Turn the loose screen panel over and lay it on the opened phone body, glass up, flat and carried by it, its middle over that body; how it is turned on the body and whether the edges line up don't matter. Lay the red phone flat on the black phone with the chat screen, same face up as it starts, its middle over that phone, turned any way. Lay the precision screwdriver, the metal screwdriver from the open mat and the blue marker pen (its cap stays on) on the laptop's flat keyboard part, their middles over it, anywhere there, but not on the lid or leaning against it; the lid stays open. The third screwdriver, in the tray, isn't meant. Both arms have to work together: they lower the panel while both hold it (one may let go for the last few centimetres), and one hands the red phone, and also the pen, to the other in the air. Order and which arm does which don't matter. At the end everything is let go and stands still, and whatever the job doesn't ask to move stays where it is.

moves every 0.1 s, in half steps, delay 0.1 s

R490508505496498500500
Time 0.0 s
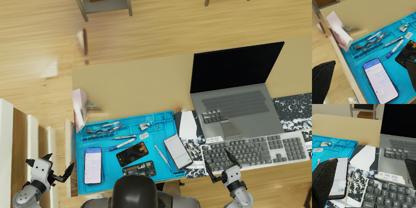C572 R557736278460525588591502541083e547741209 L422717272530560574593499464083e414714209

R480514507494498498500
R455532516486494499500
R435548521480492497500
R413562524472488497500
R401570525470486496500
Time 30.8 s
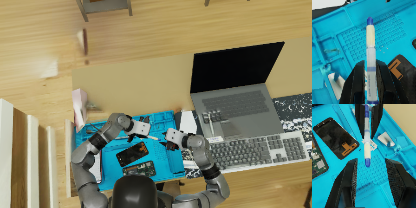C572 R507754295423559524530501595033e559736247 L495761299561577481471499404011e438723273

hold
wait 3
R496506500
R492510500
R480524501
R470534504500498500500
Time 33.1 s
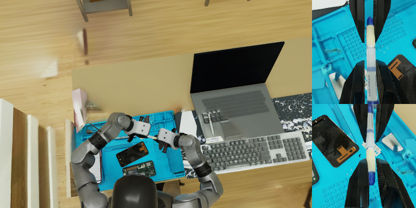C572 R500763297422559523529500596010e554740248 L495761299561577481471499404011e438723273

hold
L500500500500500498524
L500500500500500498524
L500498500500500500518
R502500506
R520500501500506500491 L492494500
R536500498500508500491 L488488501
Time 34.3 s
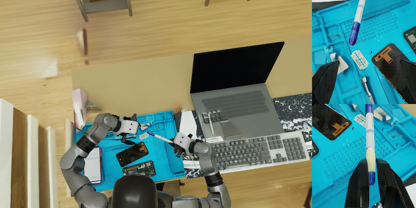C572 R519764294427559534544503590010e560738236 L481756298567573487483497401073e427721265

R650482540504560498491 L401460451496454452500
R650486544504564498491 L402458455497452450500
R656488544502566498491 L396452461501450450500
R658492538500566500491 L396452469504450454500
R658492536500566500491 L393456473504450458500
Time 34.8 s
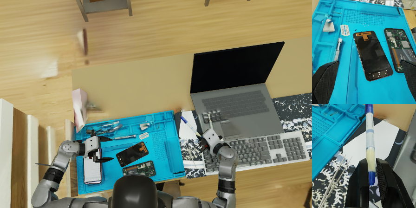C572 R549762303449559563578501563010e562735232 L456754284587548511521485403073e411717237

R660490536500566500491 L417462484504462468500
R660492534500566498491 L438472493505472478500
R637512525498556498491 L466482500503486490500
R613532514496546498491 L482494499502492496500
R568542505496528496491 L492500496
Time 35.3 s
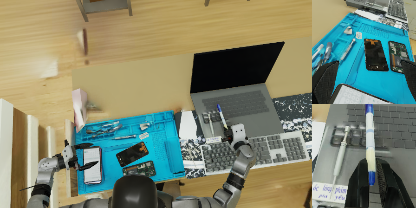C572 R578762311480558579597503523010e563733238 L442749281589530533539481410073e410713227

R536542498498514496491 L494504496
R514532495 L494506496
R510520497 L494506496
R508508500 L496504496
R506502500 L498504496
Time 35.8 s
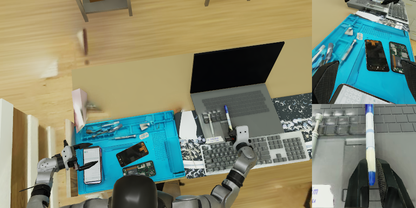C572 R584770311487559580599503514010e562734241 L442748281589530534540481410073e410713227

R504498500
R504498500
R504498500
R506500498
R506498498
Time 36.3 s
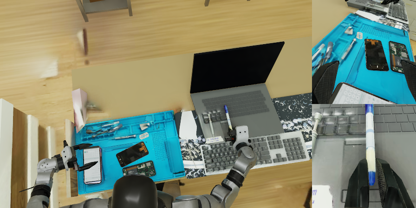C572 R584770311487559580599502514010e562734241 L442749280589530534540481410073e410713227

R504498500
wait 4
R502500500500500500525
R500500500500500500525
R500498500500500500519
hold
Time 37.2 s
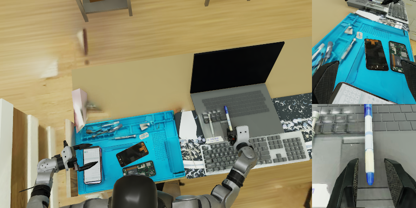C572 R585770311488559580599501514032e562734241 L442749280589530534540481410073e410713227

R500490500
R500480500
R492458498500496500500
R482438499500494500500
R430450500500478500500
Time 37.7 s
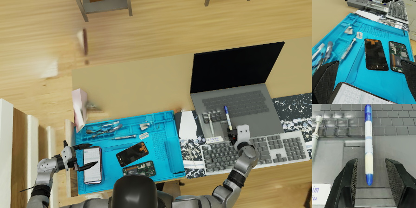C572 R584766311488560579599500515033e563733240 L442749280589530534540481410073e410713227

R382470498500462498500
R350490496500450498500
R342496496498446496500
R341498494498446496500
R341500492496448496500
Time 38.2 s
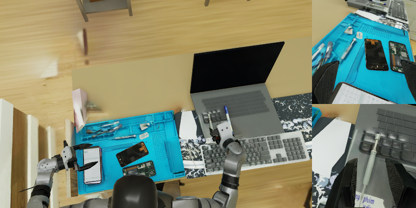C572 R560760310468562572590496544033e563734237 L442749280589530534540481410073e410713227

R341502490496448496500
R343504486494448494500
R347512482492448492500
R349516480492448490500
R351520478492448490500
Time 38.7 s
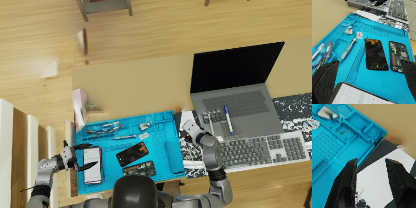C572 R526759309445566552564493576033e560735245 L442749280589530534540481410073e410713227

R350524474489448489500
R352530471489448487500
R356532471487450485500
R358536469487450485500
R360538467487450483500
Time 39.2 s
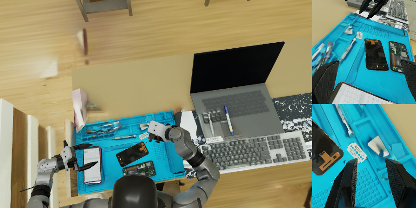C572 R493762304435573524528494596033e548735262 L442749280589530534540481410073e410713227

R368538469489450483500
R370532473489450483500
R405526481491464486500
R433520485493474490500
R468510494498488496500
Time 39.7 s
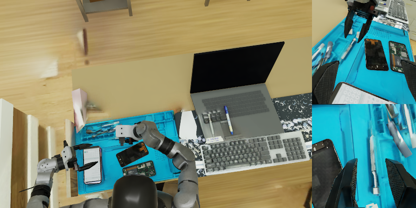C572 R466768299440580496494500600033e527730274 L442749280589530534540481410073e410713227

R482502499500494498500
R490496499
R490492499
R488490497
R488490497
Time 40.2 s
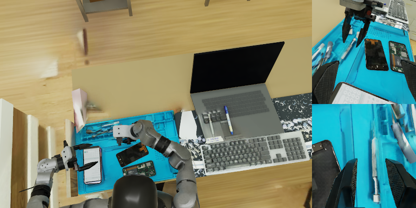C572 R465770298442581494491501600033e524729275 L442749280589530534540481410073e410713227

R490492497
R494494500
R496496502
R498498502
hold
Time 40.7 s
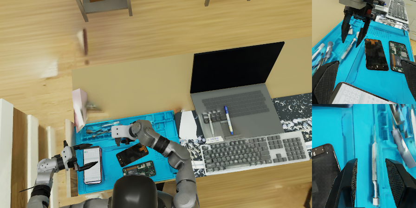C572 R463769298442581493490501599033e523729275 L442749280589530534540481410073e410713227

hold
hold
R504506500506498502496
R506512498510496501500
R506524498516494503500
R508536500518494501500
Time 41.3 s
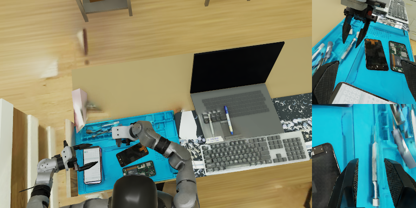C572 R464770298441581495489497599030e524730274 L442749280589530534540481410073e410713227

R506540500514496501500
R502538502508498500500
R502532502
R502526502
R508524498500502496492
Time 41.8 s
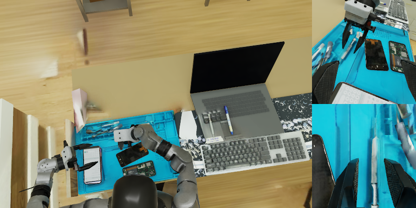C572 R464775299439579501486489598030e526733272 L442749280589530534540481410073e410713227

R512524495498502494492
R512522491496502494489
R511524487494502494493
R511524485492500492492
R513524485492500492494
